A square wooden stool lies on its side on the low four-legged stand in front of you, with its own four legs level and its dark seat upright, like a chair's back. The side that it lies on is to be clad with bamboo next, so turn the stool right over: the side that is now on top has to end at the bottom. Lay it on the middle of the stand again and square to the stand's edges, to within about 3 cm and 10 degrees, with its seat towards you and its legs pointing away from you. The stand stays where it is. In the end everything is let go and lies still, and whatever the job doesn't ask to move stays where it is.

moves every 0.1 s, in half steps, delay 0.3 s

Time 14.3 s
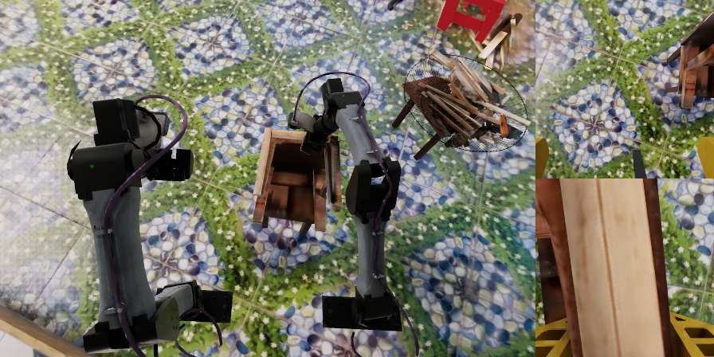C566 R534713379458590506521503598043 L447650330500588548600502496093

R499490504
R499490504
R499490504
R499498504
R499506504
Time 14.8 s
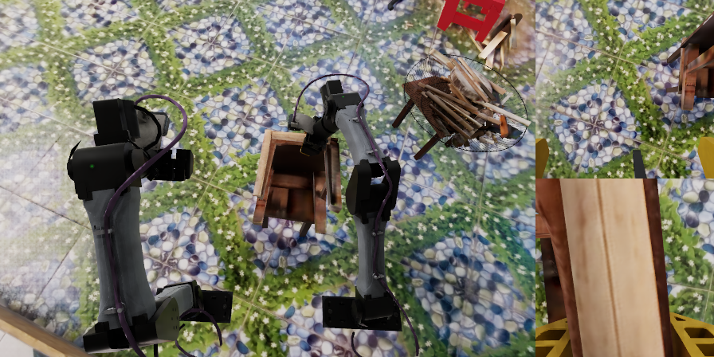C566 R534715378458591505521505598043 L447650330500588548600502496093

R499512504
R499516504
R500516506
R499510509
R499516511
R499522511
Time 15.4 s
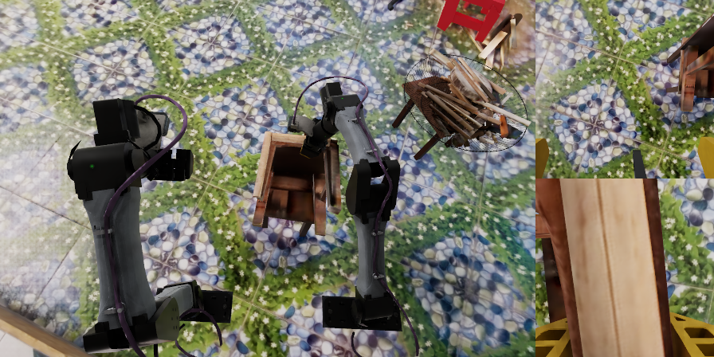C566 R534716377458591504522506597043 L447650330500588548600502496093

R499524511
R499524511
R499524511
R499524511
R499524509
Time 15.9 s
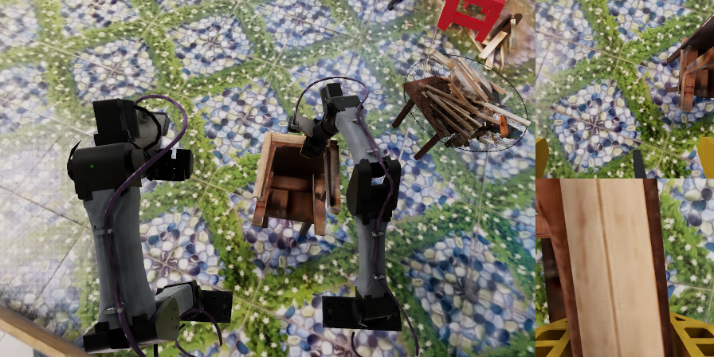C566 R534716377458591505522505597043 L447650330500588548600502496093

R499524509
R499524509
R499524509
R500524508
R500522508
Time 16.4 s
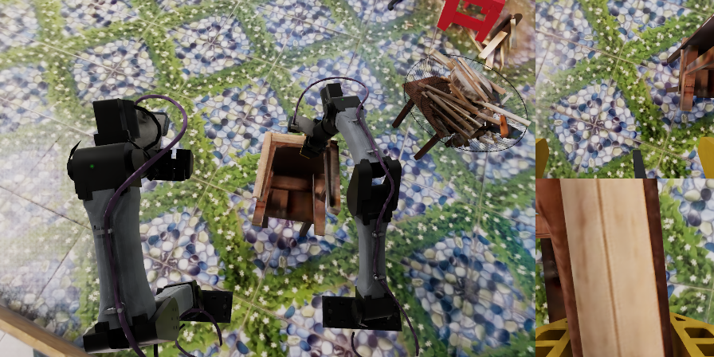C566 R534716377458591505523505597043 L447650330500588548600502496093

R500522508
R500522508
R500522508
R500522508
R500520508
R500520508
R500520508
R500520506
R500520506
R500520506
R500520506
R500520506
R500520506502496499540
R500520506502496499540
R504520505501498496540
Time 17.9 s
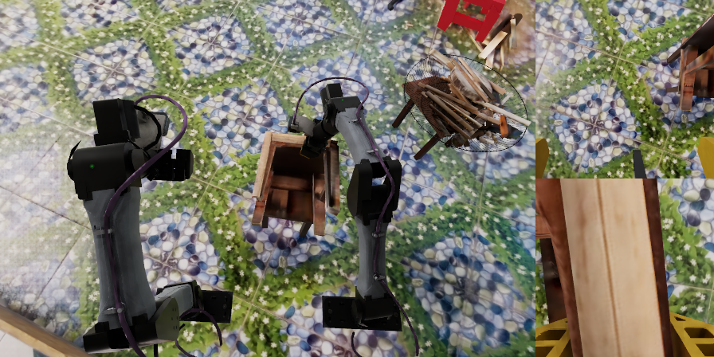C566 R534716377458590505523505597043 L447650330500588548600502496093

R517518501498502486512
R523514493495502483507
R524512489493504483500
R523508487493504483500
R519504488493502485500
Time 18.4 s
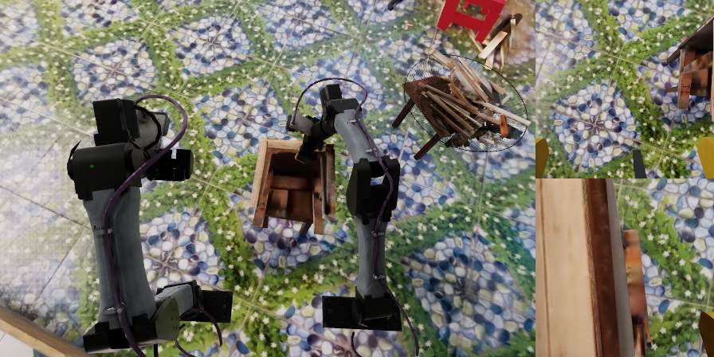C566 R531718379451587508520502598091 L447650330500588548600502496093

R520504490494502487500
R520492490495502489500 L503508510501506496482
R521482487496502493500 L503516518500512494482
R521460487 L510534539502524487490
R525438486 L513548557504536480500
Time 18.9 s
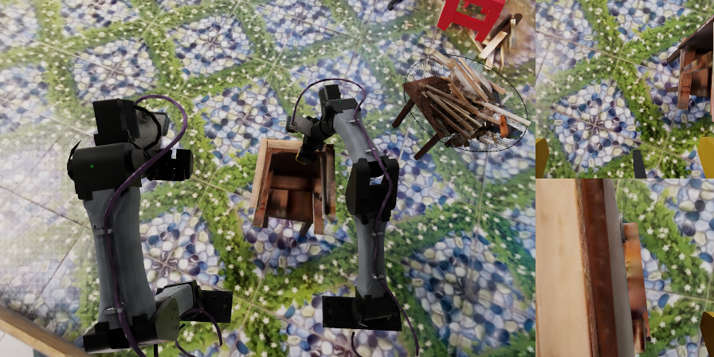C566 R532719379455589507521502598092 L447650330500588548600502496089

R529408485 L517554564509542476500
R531388484 L522548566514544477500
R526392482499498504500 L523530556517540480500
R537396478501500510495 L525526553519540480500
R549408475503502516495 L522532552518540478500
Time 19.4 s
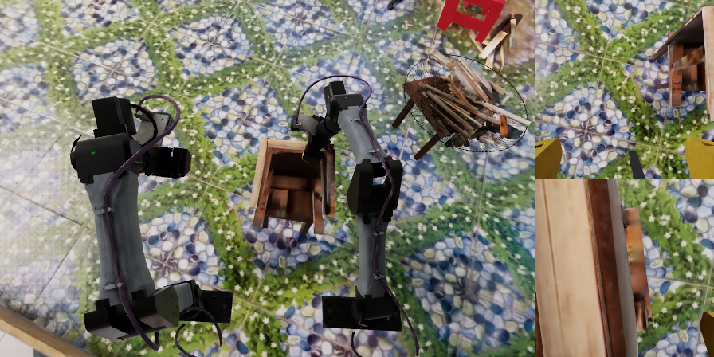C566 R537714378459591506522504597092 L447659336514588545598493483076

R551428468500502519500 L520534546516538478500
R550414466504502528500 L522540545516538478500
R543396464511502536500 L526538544518538478500
R530394462512500538500 L524534539518536478500
R534400462515500543500 L525540540520538475500
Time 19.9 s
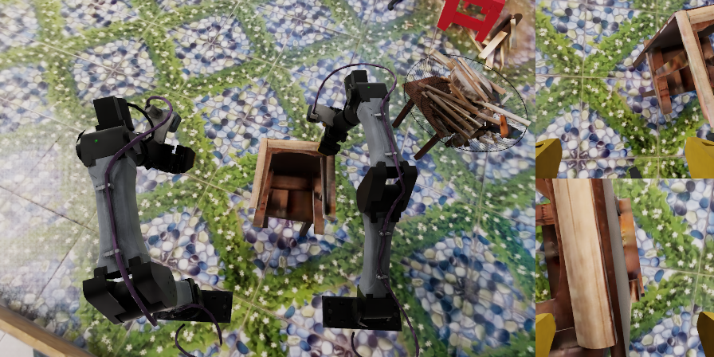C566 R549703378458591508525503597088 L449667344533583545592483463076

R539410463518500545500 L526548538519540473500
R531426463515500542500 L524542532518534476500
R535444471518502545500 L529546533519536473500
R537458472521500548500 L533546534523538472500
R521460479521498542500 L529534527522532475500
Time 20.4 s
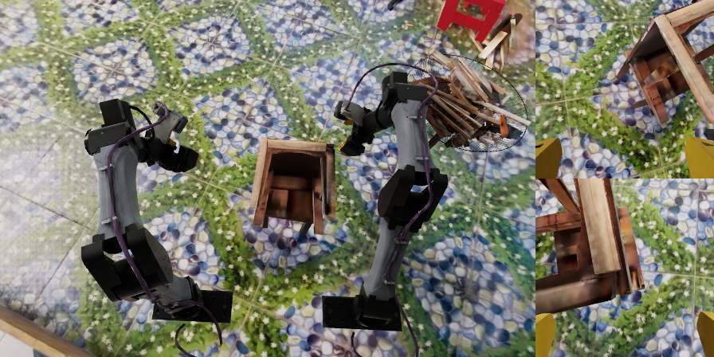C566 R564693373444581515531504595088 L452679352552575540579475443076

R525474486527500542494 L532544522521532473500
R522486489530502543494 L536548521522534470500
R513490488527500540500 L531544520518530471500
R515498493531502539500 L536554516518530469500
R513508496533504540500 L540552515520530469500
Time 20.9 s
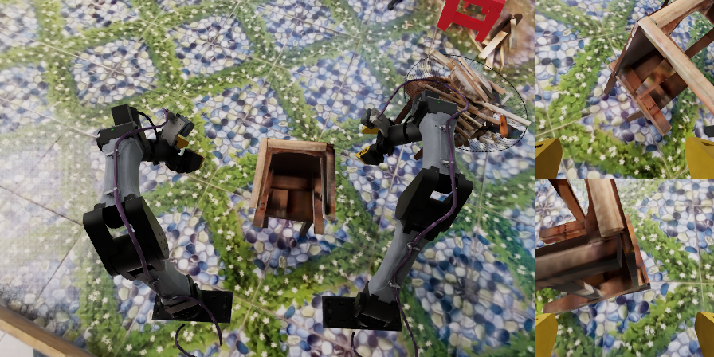C566 R574698367429568518533509594082 L456688357567565536564474427076

R508520491529504539500 L540546513520528471500
R506532492526506538500 L545554511520528469500
R502544493527506540500 L552554511524530468500
R497552490522506539500 L554548513524528468500
R494556487520508538500 L554548513524526468500
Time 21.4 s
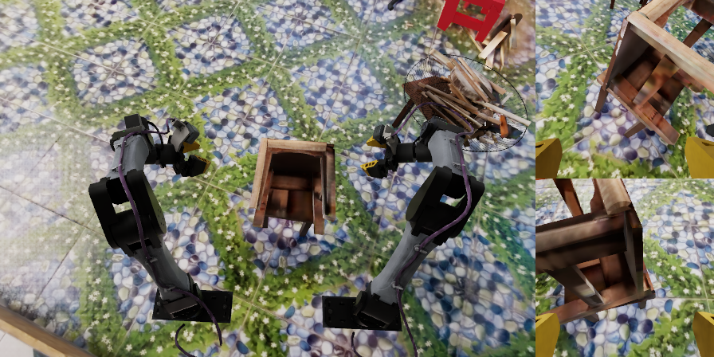C566 R579704363421556525535507594082 L459701360579554529550473418076

R492552488522508537500 L553544515527524467500
R490546488524510537500 L554542519528524468500
R486548488524510537494 L557548514527522467500
R478546484521510535494 L557550510526518467500
R476544484523510535500 L558550505525516465500
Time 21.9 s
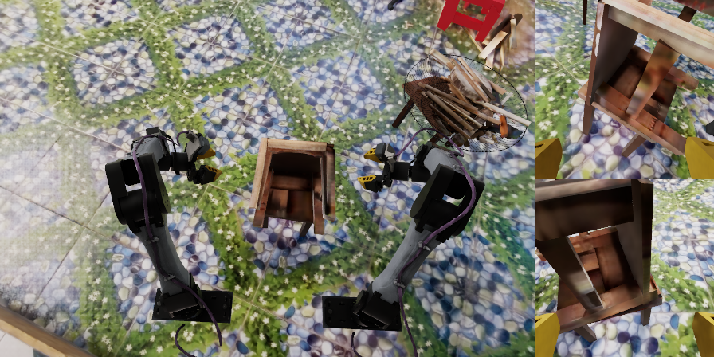C566 R580720359413539531536506593082 L468717361590539519530476408076

R481522491519510530500 L542526506518510471500
R481514491518510526500 L540522507519508473500
R481508493518510524500 L537516505518506476500
R479508492516508524500 L537522505513506475500
R478512490514508525500 L536526502509506476500
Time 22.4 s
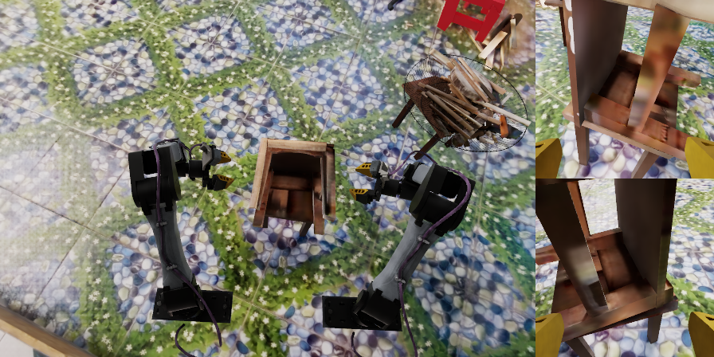C566 R577732355410528534537506593077 L477730362595527512516484403076

R480508489511508524500 L531520499506504479500
R483496493509508522500 L524506495500500481500
R486490496508506520500 L519498494496500480500
R486488496508506519500 L518500497497498482500
R486490494506506519500 L519506494495500483500
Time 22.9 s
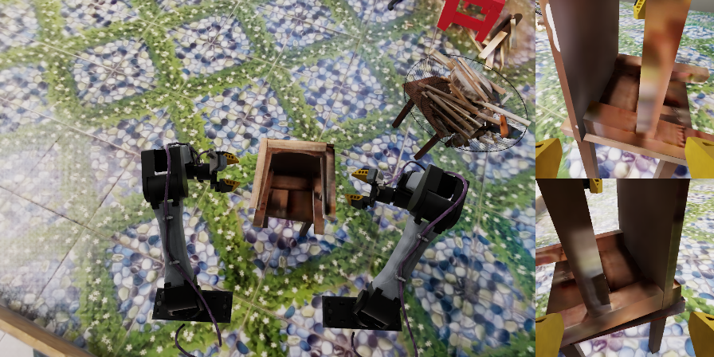C566 R574738353410521537539504592077 L482737363598520509510495401076

R484488496506506519500 L522506489493500483500
R484490495506506519500 L522508489493500483500
R481492493504506520500 L520506490490498482500
R483490493503506518500 L515500493491498484500
R484486495503506518500 L510496497490498486500
